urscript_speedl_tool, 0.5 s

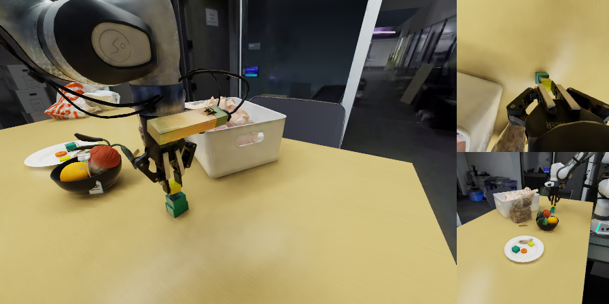R -132 258 345, -2 100 -1, -69 -2 -72, 27. Camera 341, -1 46 89, 100 2 0

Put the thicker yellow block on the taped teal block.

speedl(in_tool([0.000, 0.000, 0.000, -0.01, -0.01, 0.00]), a=5)
rq_move(254)
